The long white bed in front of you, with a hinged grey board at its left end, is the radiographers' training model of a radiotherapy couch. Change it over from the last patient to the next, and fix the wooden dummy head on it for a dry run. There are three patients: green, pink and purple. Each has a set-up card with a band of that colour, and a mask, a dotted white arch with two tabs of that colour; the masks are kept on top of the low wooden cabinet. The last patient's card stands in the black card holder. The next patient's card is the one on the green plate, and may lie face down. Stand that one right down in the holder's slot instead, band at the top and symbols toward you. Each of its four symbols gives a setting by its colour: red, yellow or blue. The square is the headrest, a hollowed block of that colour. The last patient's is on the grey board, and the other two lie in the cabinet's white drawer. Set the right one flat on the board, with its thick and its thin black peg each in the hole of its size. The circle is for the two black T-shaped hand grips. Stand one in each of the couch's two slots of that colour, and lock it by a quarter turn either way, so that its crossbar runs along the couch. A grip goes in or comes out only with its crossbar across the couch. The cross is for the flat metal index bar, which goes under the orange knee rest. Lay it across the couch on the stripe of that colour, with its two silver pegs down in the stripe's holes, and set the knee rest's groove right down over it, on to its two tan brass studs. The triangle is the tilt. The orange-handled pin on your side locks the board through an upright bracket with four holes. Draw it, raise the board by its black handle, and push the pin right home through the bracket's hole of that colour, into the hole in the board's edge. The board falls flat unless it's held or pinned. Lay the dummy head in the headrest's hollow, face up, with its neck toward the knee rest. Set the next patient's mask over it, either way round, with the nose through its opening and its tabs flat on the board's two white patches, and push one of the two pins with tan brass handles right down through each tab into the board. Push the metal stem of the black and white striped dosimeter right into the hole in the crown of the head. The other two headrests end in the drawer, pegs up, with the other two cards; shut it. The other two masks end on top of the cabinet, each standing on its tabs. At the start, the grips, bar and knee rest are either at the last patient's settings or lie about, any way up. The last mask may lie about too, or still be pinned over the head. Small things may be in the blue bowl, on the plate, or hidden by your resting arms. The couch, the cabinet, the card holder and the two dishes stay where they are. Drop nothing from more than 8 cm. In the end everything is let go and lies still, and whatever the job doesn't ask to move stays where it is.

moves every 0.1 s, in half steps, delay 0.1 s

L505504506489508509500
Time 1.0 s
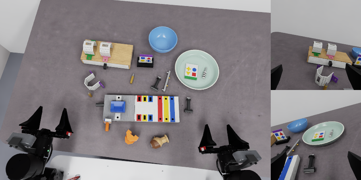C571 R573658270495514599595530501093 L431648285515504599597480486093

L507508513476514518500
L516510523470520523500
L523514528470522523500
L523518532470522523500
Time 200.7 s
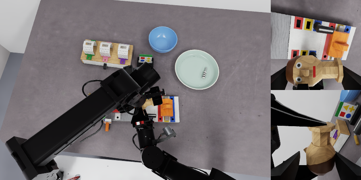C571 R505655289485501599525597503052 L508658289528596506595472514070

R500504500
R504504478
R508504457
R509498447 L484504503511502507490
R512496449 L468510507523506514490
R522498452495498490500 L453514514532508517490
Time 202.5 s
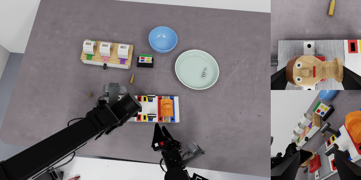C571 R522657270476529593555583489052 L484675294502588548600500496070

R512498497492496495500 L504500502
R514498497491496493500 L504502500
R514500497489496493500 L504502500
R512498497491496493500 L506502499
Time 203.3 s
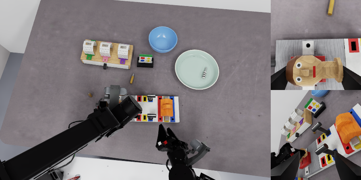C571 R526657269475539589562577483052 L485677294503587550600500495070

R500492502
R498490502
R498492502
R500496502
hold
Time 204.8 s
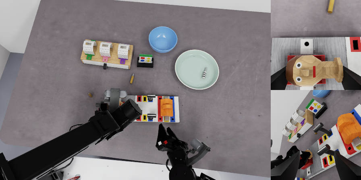C571 R526656269475538589561578484052 L485680293504585552600499495070

L500504500
hold
L500504500
L500504500
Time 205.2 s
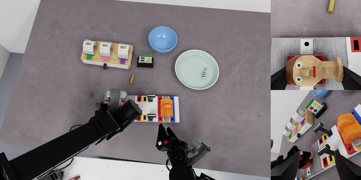C571 R526656269475538589561578484052 L485680293504585553600499495070

hold
hold
L500500500
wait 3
L500500500500500500514
L500500500500500500514
L500500500500500500511
hold
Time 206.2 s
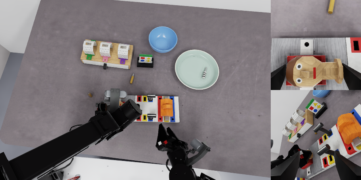C571 R526656269475538589561578484052 L485680294504585553600498495081

hold
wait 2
L499478492
L499456486
L501438484
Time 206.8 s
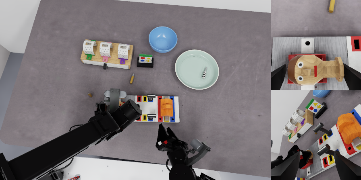C571 R526656269475538589561578484052 L485679293503585552600499495082

L501436484
L477440518
L456442552
L450458567496500504500
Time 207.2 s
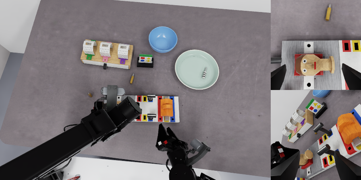C571 R526656269475538589561578484052 L483667294504585552600498496082

L457474560493506507500
L465486553491508509500
L465488555487508509480
L465488557483510508480
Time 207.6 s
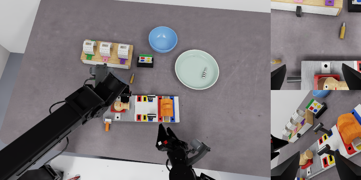C571 R526656269475538589561578484052 L474662307501587548600501496077

L465492555483510508490
L465494553482510506500
L465494555482510504500
L465496553484510501500
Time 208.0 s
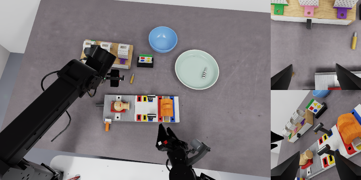C571 R526656269475538589561578484052 L467660319499592539600504492063

L467498553484510499500
L467498557486510497500
L467500555488510497500
L467502553490510497500
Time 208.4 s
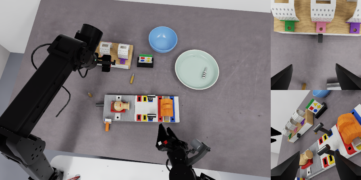C571 R526656269475538589561578484052 L460660331502595531599502489063

L467504555492508497500
L469506553494508497500
L474512544496506498500
L481516534
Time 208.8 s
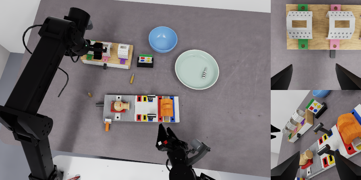C571 R526656269475538589561578484052 L453660343504596527599500486063

L487516529
L488512525
L490510519
L493510515
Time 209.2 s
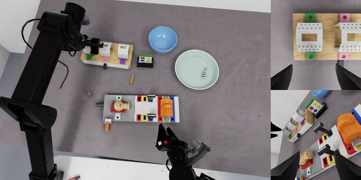C571 R526656269475538589561578484052 L450663349504596527599500485063

L497508508
L500510504
L500512504
L501518506
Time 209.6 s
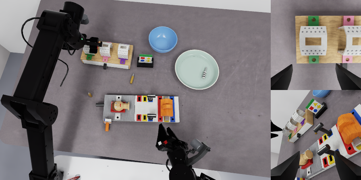C571 R526656269475538589561578484052 L449664350504596526599500485063

L499520508
L501512506
L502506504
L504504502
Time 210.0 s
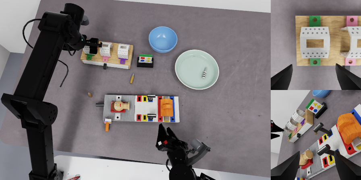C571 R526656269475538589561578484052 L448666351504596526599500485063

L504504502
L504504502
L504502502
L502502502
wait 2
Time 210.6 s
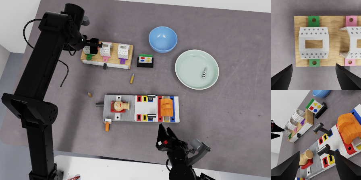C571 R526656269475538589561578484052 L448667351505597526599499484063

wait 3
L500516504
L501526506
L501530508
L501518506
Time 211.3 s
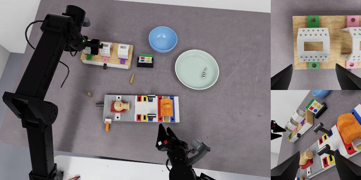C571 R526656269475538589561578484052 L449670352505597526599499484063

L501514506
L501514506
L501516506
L500518504
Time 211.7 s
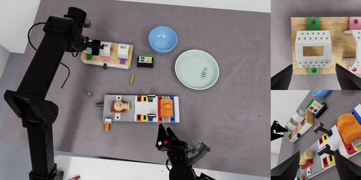C571 R526656269475538589561578484052 L449672353505596526599499484063

L500518504
L500516504
L500510504500500500460
L500506502500500500460
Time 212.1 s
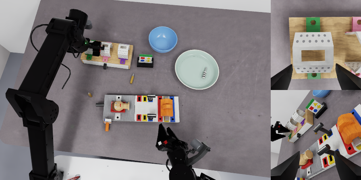C571 R526656269475538589561578484052 L449675353505596526599499484056

L500502500500500500460
L500500500500500500460
L500500500500500500460
L498500500500500500460
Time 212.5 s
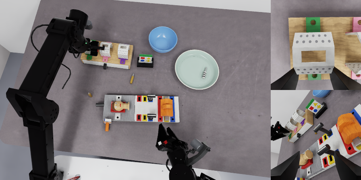C571 R526656269475538589561578484052 L449676353505596526599499484043

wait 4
L500484500
L500468500
L497464470498498500490
L493470438496496500490
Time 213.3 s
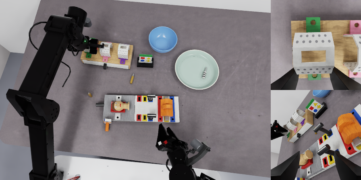C571 R526656269475538589561578484052 L449672353505596526599499484043

L495474446
L506470453504496500490
L513476443502494500490
L514476434
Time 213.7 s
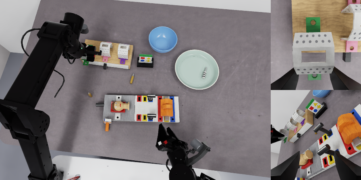C571 R526656269475538589561578484052 L448669341505597523599499485043

L516476436504494500490
L520478434504494500490
L523480438502494500490
L525480438504494500490
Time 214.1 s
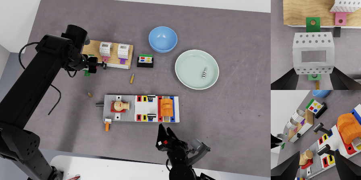C571 R526656269475538589561578484052 L452666328504597523599498488043

L524482436504492502490
L525482438504494502490
L527484437504494500490
L526486435504492500490
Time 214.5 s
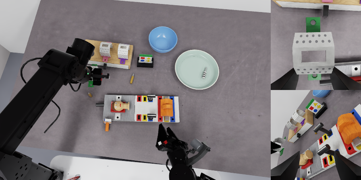C571 R526656269475538589561578484052 L457663315504597523599499490043

L529486439504492502490
L531486441504492502490
L531488437504492502490
L529490437502492500490
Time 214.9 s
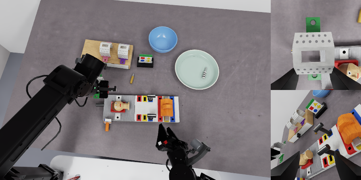C571 R526656269475538589561578484052 L464662302503597525600498492043

L533492441502494500490
L537496443502494502490
L539496444
L543504466504496502490
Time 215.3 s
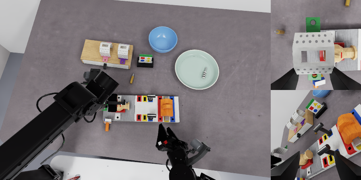C571 R526656269475538589561578484052 L472662291504597525600498493043

L543512488504496502490
L540516500504496502490
L528506504504496500490
L512510503
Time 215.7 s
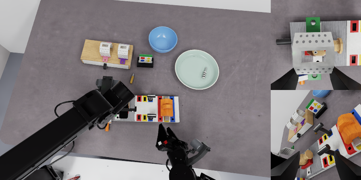C571 R526656269475538589561578484052 L481665287503597524600498494043

L502516504
L500520502
L500508502
L498506502
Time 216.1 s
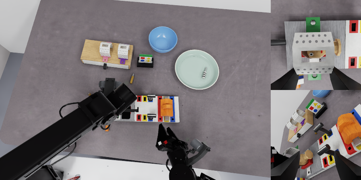C571 R526656269475538589561578484052 L482669287503597524600498494043

L498508502
L498510500
L500510502
L498512502
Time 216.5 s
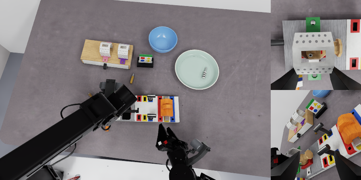C571 R526656269475538589561578484052 L482671287504597525600498495043

L498506502
hold
L498496502
L496496502
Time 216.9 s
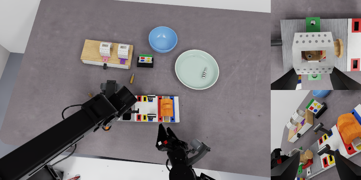C571 R526656269475538589561578484052 L482672287504597525600498495043

L496496502
L498498502
L498498500
hold
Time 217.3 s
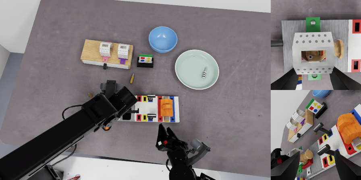C571 R526656269475538589561578484052 L482672287503597526600498495043

hold
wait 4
L500502498500502502490
L500508498
L500514500
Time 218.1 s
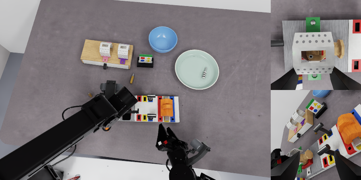C571 R526656269475538589561578484052 L482672287502596526600499495043

L500514500
L500514502
L500516502
L502514502
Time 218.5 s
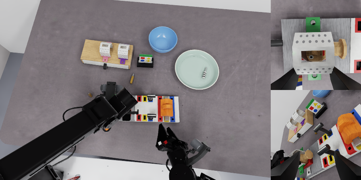C571 R526656269475538589561578484052 L481675287502596526600499495043

L500514502
L500516500
L500514500
L500516502
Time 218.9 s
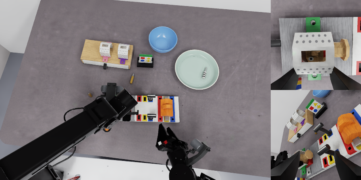C571 R526656269475538589561578484052 L481677287502596526600499495043

L500518502
L500514502
L500514502
L500516502
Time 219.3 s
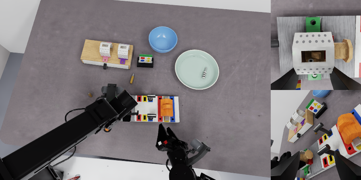C571 R526656269475538589561578484052 L481679287502596526600499495043

L500516500
L500508502
L500504502
hold
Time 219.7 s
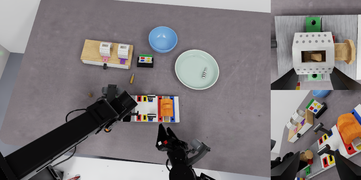C571 R526656269475538589561578484052 L481681287502596526600499495043

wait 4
L500502500500500500514
L500502500500500500514
L500502500500500500511
hold
